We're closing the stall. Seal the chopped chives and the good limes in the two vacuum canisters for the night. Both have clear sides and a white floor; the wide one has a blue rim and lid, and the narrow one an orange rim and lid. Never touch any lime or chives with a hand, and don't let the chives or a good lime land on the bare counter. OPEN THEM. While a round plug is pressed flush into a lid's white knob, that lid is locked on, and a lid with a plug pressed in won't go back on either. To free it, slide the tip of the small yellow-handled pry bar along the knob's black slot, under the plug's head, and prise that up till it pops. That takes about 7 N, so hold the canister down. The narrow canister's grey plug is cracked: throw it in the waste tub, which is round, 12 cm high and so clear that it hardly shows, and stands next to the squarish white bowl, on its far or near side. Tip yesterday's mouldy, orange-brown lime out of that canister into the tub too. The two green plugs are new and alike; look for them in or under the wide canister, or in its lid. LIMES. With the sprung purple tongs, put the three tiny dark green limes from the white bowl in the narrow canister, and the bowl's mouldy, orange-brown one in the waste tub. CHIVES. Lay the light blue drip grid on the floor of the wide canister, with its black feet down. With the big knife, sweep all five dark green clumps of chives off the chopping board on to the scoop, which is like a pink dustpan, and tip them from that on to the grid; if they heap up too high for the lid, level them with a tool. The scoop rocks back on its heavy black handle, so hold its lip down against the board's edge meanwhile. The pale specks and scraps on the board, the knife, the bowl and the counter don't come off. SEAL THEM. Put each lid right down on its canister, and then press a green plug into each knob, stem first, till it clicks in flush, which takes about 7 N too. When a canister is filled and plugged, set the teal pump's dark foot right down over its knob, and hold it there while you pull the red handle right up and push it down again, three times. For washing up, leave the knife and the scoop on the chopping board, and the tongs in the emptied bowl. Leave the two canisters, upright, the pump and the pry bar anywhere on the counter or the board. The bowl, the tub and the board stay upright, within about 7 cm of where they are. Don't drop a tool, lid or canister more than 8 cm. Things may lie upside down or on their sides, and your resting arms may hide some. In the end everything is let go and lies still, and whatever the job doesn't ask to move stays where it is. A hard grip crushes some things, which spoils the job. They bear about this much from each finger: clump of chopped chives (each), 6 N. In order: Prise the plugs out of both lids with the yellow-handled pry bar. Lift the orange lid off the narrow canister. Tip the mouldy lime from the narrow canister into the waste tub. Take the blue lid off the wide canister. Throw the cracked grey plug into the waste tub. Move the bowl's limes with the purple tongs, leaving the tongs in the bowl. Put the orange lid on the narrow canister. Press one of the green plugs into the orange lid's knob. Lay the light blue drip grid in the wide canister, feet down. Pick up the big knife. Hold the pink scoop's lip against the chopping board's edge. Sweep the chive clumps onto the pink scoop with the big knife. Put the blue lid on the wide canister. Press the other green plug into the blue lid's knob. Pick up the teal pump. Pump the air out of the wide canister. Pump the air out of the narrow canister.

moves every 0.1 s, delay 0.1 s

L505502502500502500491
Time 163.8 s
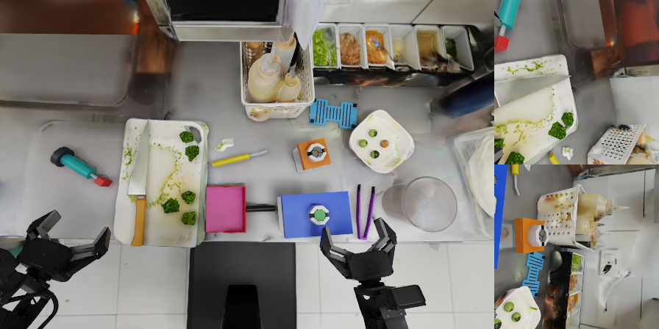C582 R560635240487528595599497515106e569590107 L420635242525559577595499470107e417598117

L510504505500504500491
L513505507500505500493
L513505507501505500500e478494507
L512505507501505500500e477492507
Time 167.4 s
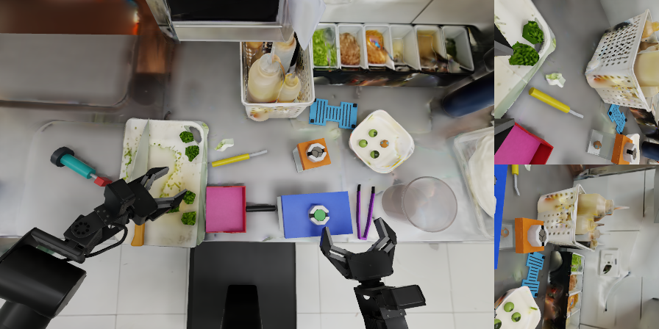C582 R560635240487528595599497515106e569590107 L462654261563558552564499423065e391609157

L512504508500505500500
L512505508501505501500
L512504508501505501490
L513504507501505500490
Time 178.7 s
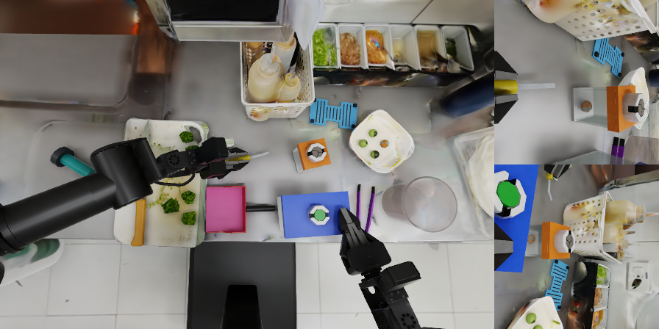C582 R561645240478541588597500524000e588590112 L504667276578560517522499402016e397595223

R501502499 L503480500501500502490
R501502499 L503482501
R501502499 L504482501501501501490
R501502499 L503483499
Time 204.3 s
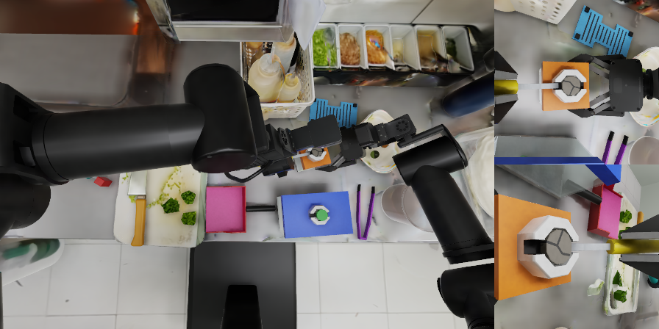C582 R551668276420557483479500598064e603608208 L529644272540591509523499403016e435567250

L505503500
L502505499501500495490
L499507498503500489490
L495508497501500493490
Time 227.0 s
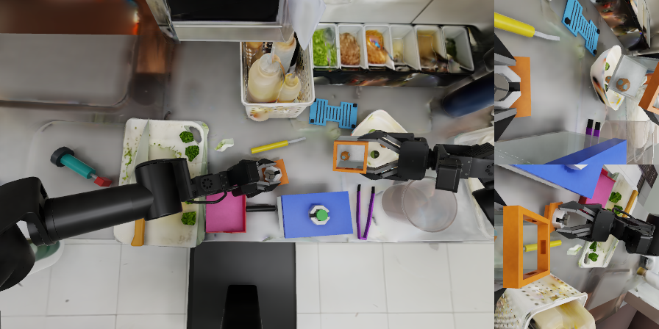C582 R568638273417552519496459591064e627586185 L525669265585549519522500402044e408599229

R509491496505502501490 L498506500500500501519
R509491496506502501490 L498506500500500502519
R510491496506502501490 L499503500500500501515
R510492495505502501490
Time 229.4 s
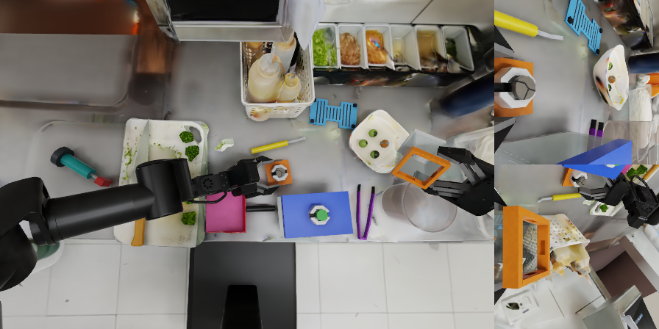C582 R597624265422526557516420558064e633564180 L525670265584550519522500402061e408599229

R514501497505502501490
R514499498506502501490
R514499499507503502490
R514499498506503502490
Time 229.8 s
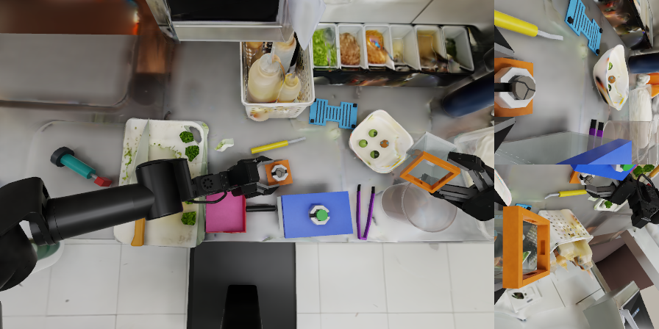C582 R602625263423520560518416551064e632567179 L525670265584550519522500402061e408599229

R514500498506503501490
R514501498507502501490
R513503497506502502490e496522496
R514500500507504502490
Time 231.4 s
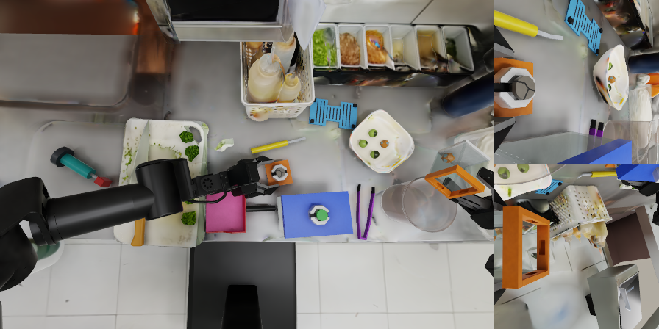C582 R620630259430498572521404517064e628584178 L525670265584550519522500402061e408599229

R502500496513500488490e508478488
R498503494511500486490
R498501495511500488490
R498502494510500489490
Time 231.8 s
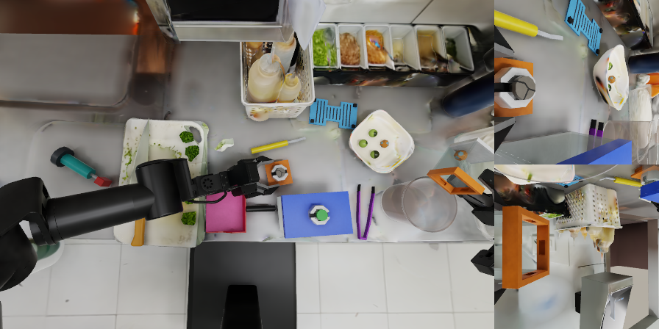C582 R621629259431496572502400497064e631577173 L525670265584550519522500402061e408599229

R498501495511500488490
R498500495512500487490
R499499496513501488490
R499497497513501488490
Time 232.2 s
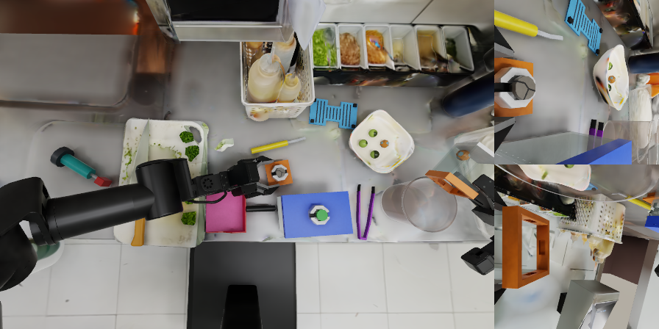C582 R621629258430497572483404480064e631575167 L525670265584550519522500402061e408599229

R498496498512501489490
R498494498512501489490
R498495497511500490490
R497495497510500491490
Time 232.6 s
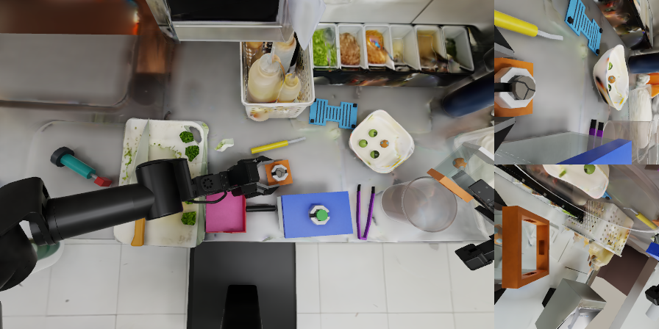C582 R620628257430497572466413464064e629578159 L525670265584550519522500402061e408599229

R497496498507500494490
R498496498507500495490
R498496498508500494490
R497496498508501493490
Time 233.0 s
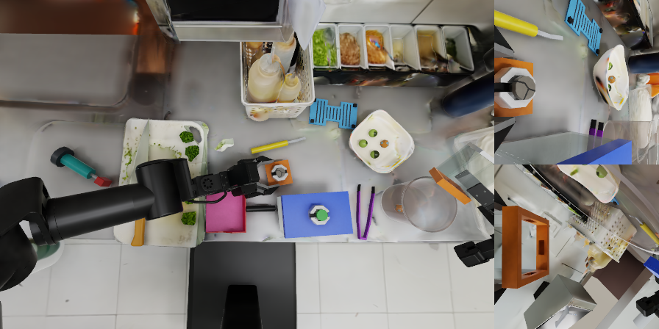C582 R619627257430497572457422455064e627580155 L525670265584550519522500402061e408599229

R497497498505501496490
R498497498505500496490
R498497498506500494490
R497495498507500493490
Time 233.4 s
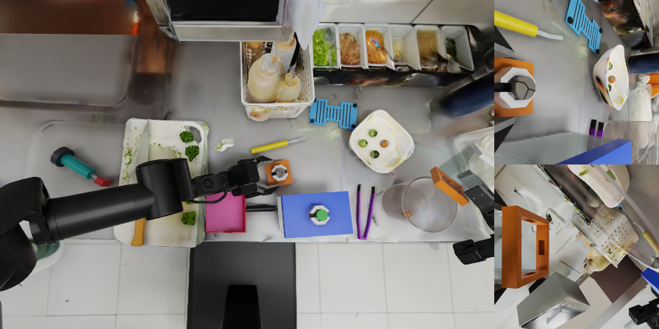C582 R619626256430497572450430449064e626581152 L525670265584550519522500402061e408599229

R497497498506500495490
R499498499503500498490
hold
hold
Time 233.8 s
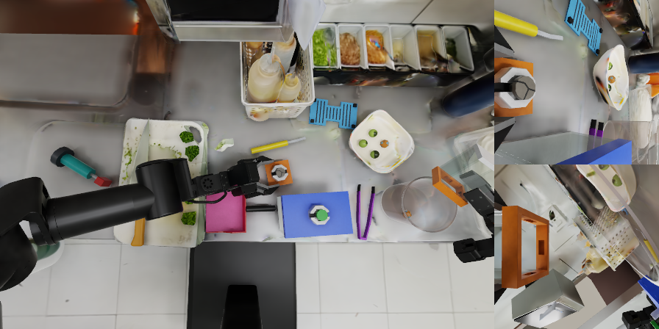C582 R618625255430497572446436445064e625582150 L525670265584550519522500402061e408599229

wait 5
R495499503495502506490
R490499506490503511490
R487500506489503513490
R488500507489503513490
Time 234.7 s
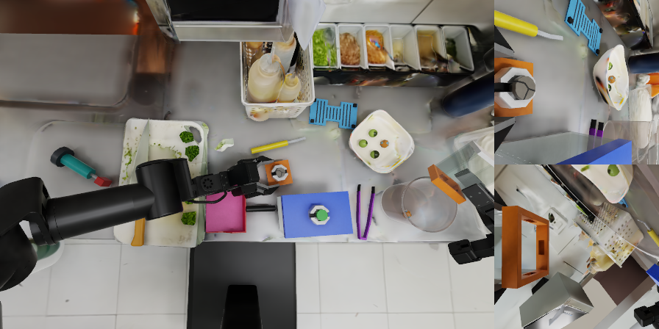C582 R616624257433496574452426453064e625581150 L525670265584550519522500402061e408599229

R487500507489503512490
R487500507489503512490
R487499506489502513490
R488500507489502513490
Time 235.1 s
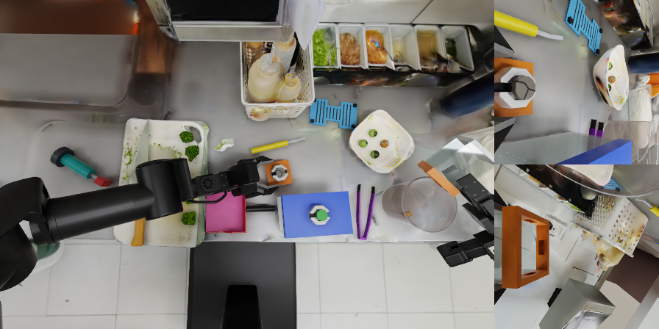C582 R611624261438496579466412468064e625581150 L525670265584550519522500402061e408599229

R487501507489503513490
R486500507489503513490
R490499504493501508490
R491499504494501507490
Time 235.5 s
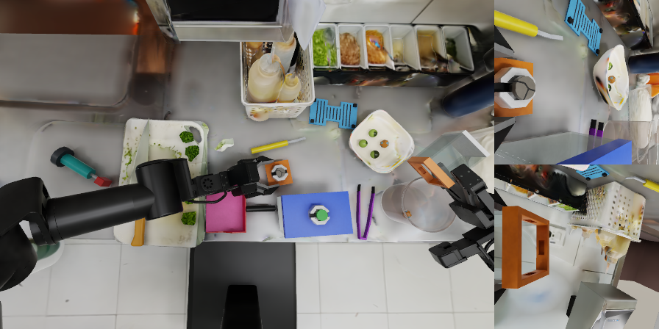C582 R607624264443497582481403483064e626581151 L525670265584550519522500402061e408599229

R489500506491502510490
R488500504492501509490
R488500504492500509490
R487500505491500510490
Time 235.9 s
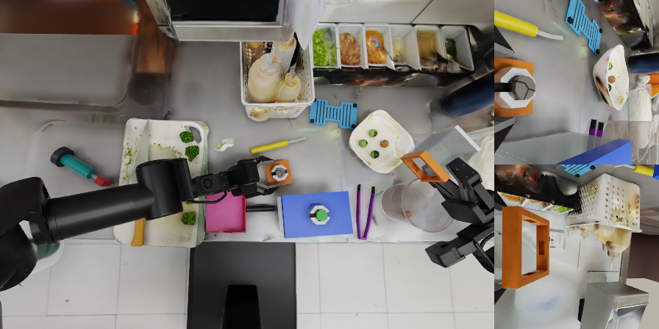C582 R603624266445499584494400495064e626581152 L525670265584550519522500402061e408599229

R488501504493500508490
R487501503493500508490
R485501504491500509490
R486500503492500508490
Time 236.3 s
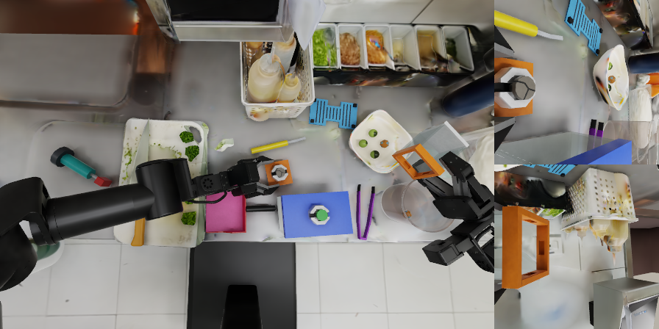C582 R599624268446502584507400506064e627580153 L525670265584550519522500402061e408599229

R486501502493499508490
R486503503492499509490e504493509
R485502503492499508490
R485503502492498507490
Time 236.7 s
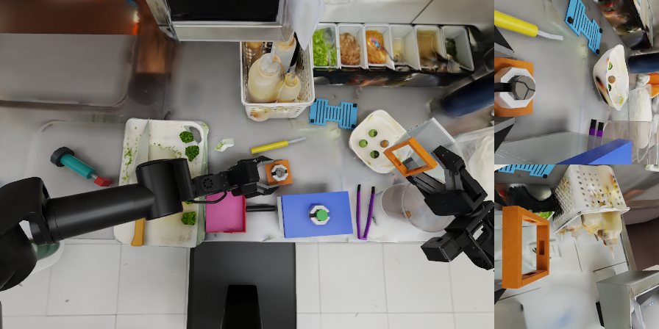C582 R594624270446504584519403517064e628578156 L525670265584550519522500402061e408599229

R485503501492498507490
R484502502493498507490
R484502502493498507490
R484503502493497507490
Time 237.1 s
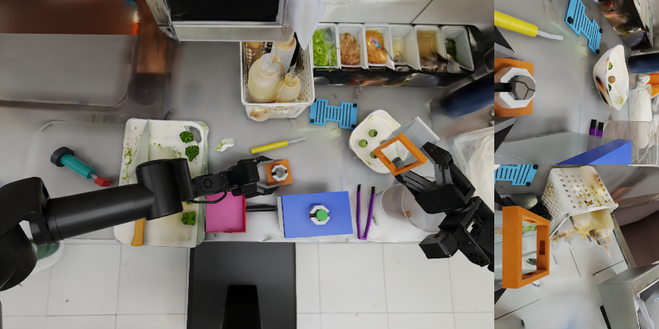C582 R588625271444507583529408527064e629576159 L525670265584550519522500402061e408599229

R484502502494497507490
R489501501496498504490
R489501500496498504490
R486501501495498506490
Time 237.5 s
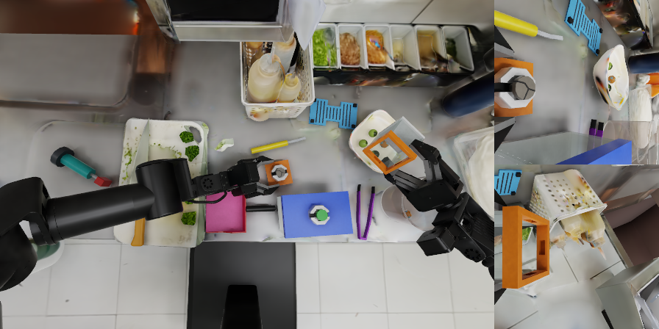C582 R583626272442509581536413535064e631575164 L525670265584550519522500402061e408599229

R483501501494496506490
R488500501496497504490
R489501501496497504490
R486502501495497506490
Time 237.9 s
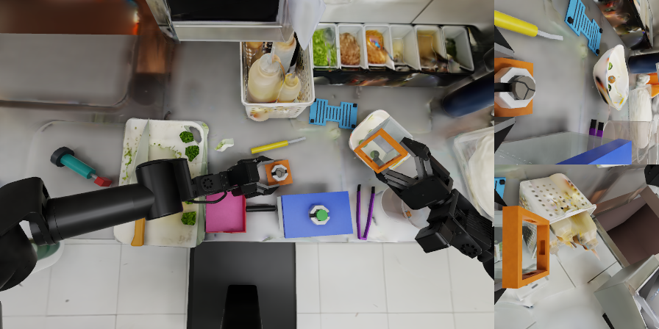C582 R578626273438510578541419542064e632572169 L525670265584550519522500402061e408599229

R484501501495496506490
R485502500495496505490e499507505
R486499502496497505490
R486497504496497506490
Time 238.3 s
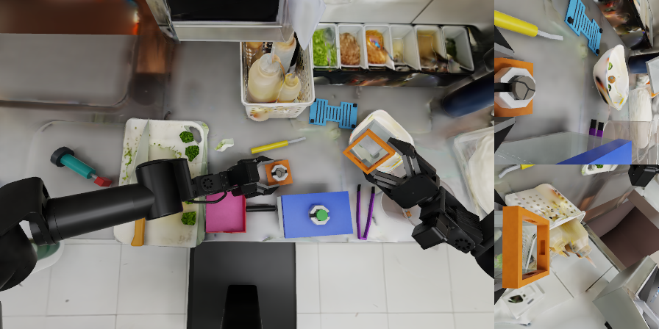C582 R572628273434511574544426550064e632572174 L525670265584550519522500402061e408599229

R485497504496497507490
R486497504496498507490
R490497502498498504490
R490499501498497504490
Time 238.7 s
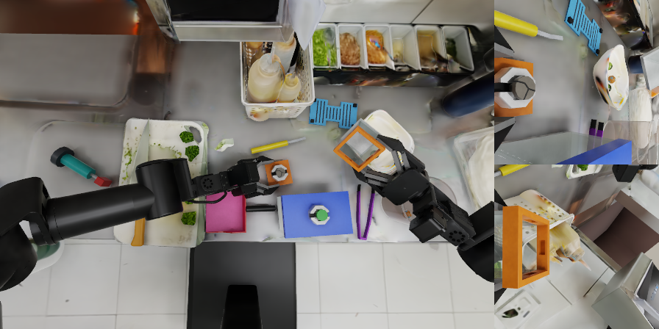C582 R567628274431511571548433557064e630580172 L525670265584550519522500402061e408599229

R487500501495497505490
R485500502495497506490
R488498501497497504490e495513500
R489500502496497504490
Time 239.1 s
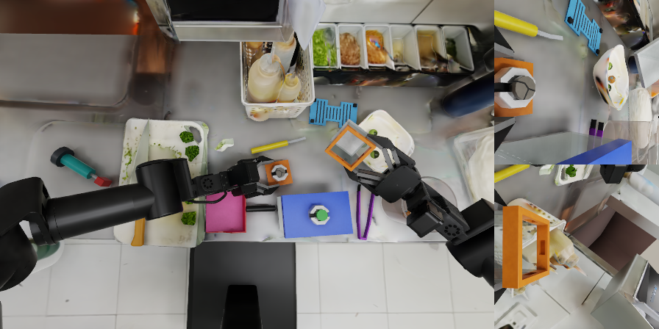C582 R562629275427511567549440563064e628585172 L525670265584550519522500402061e408599229

R487500502495495505490
R486501501495495505490
R486501502495495504490
R486502501494494503490
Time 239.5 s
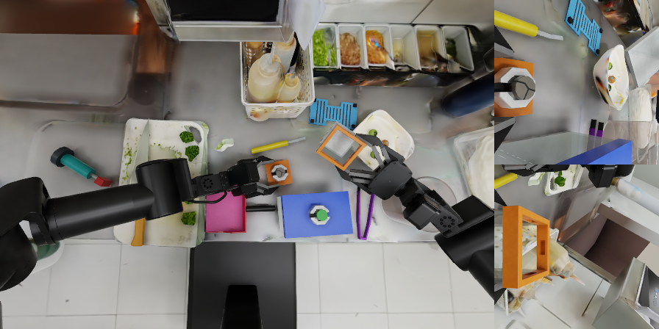C582 R557631275422512562548449571064e626590173 L525670265584550519522500402061e408599229

R489501501495495503490
R489502501494493502490
R487504500493491501490
R491501502496494501490
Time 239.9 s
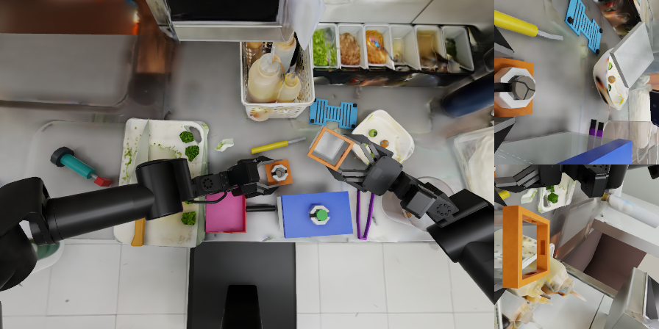C582 R552633275416515552542458580064e624593175 L525670265584550519522500402061e408599229

R491502501496493501490
R489505499493490500490
R489505499492488498490
R491505499493487497490
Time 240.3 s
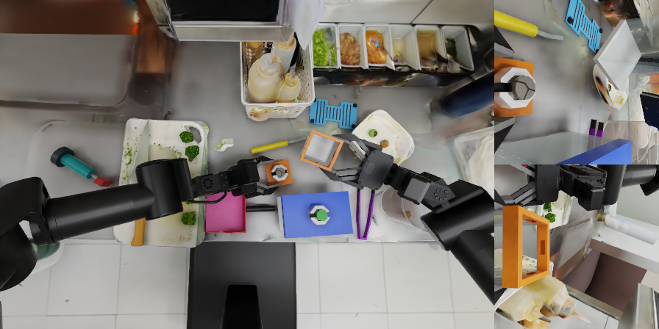C582 R548636274410520539531466589064e622597179 L525670265584550519522500402061e408599229

R493505500494487496490 L495497499
R494505500494488496490 L490494498
R496501501497492498490 L490496499
R497503500497491497490 L490496498
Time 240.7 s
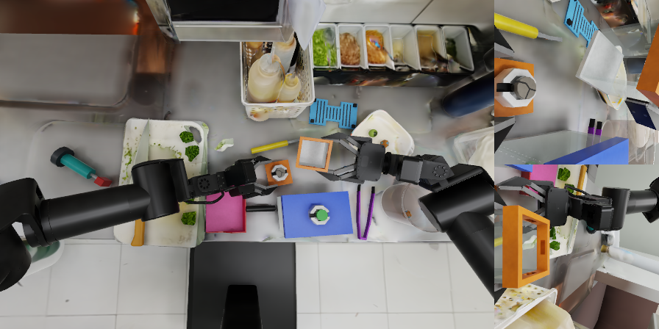C582 R545639273406529520512474596064e620599186 L523668265585550519522500402061e406598228

R498507497495487494490 L488495496
R498503500497491496490 L490496497
R498499502499495498490 L493493498
R498502499498495498490 L495489498500501501500
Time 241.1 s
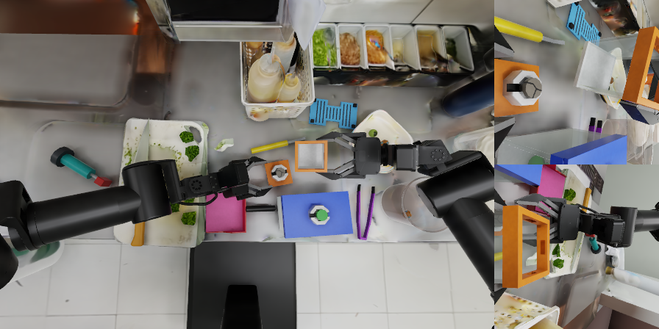C582 R545641272407535505498480598064e618600191 L520666264585550519522500402061e402596227

R498502499498495498490 L494486500
R499502500499495498490 L495485500500501501500
R499502500499495498490 L495485500
R499502499498496498490 L495485500500500501500
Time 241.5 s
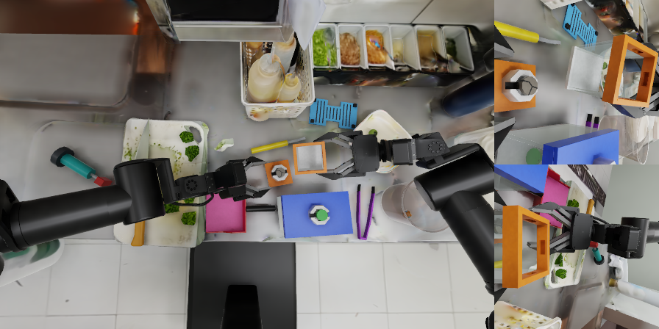C582 R545642271408538498490483598064e616601194 L518661263584551517520500402061e400593227

R499501499499497499490 L496490500
R499501499499496499490 L499488501500501501500
R499502499499495499490 L500487500
R498502500499496498490 L500483501501501501500
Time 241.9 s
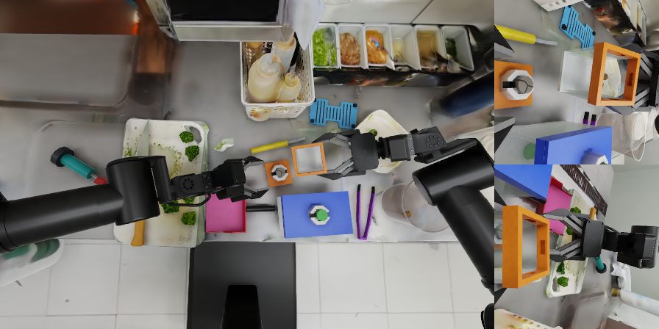C582 R544643271409540492485486598064e615602196 L517657263584553516519500402061e398589227

R498502499499496498490 L499484501
R499501499498495498490 L500483502500501501500
R499502499498495498490 L500484501
R499502500499495498490 L500484501500501501500
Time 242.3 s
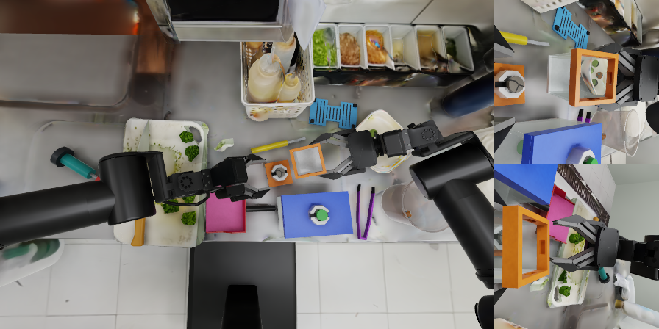C582 R544644270411543485478489597064e613602199 L517651263583554515518500402061e397586228

R499501500499497499490 L500490500
R499502500499497499490 L502489499501501501500
R499504498498494498490 L503489496500501502500
R498505498498493497490 L505485496500502501500
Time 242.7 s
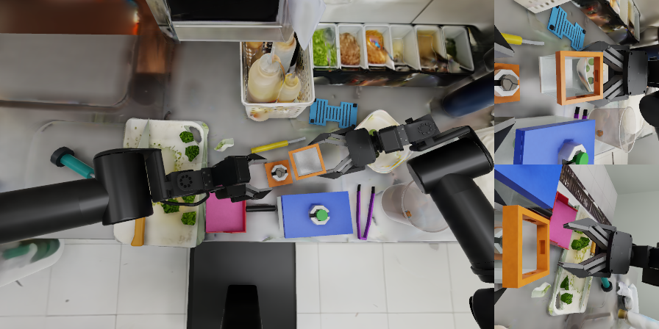C582 R544646270413544479473492596064e611603202 L518646262582556514516500401061e396583229

R498504499498494497490 L506485496500502501500
R499504499498494497490 L506486495
R499503499498495498490 L505489496501501501500
R498502500499496499490 L506494494
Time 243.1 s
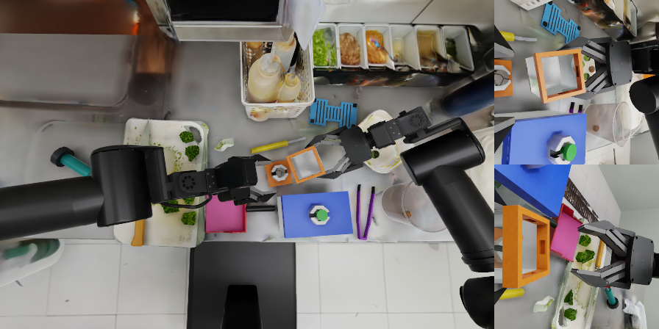C582 R544648269417547470464497593064e609603206 L520641260581557512515500401061e397581231

R499504500499497499490 L509495491500501501500
R499504500499497499490 L510496489499502502500
R499504499499497499490 L511496489
R499504499499497499490e499494509 L511496490501502501500
